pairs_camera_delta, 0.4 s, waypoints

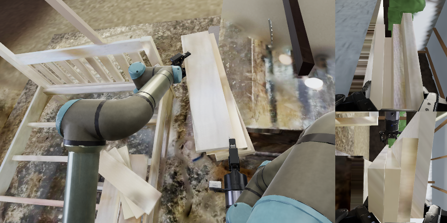R 235 121 815, 7 -83 55, -24 -55 -80, 74. L 113 -259 1109, 79 -59 17, -23 -54 -81, 74. Camera 861, -23 -55 -80

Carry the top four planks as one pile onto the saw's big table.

R: position x=+45 y=-20 z=+15 rotation rx=+0.5 ry=+0.8 rz=+1.9 grip=-40 | L: position x=+65 y=-23 z=+17 rotation rx=+0.1 ry=+1.1 rz=+1.7 grip=-40
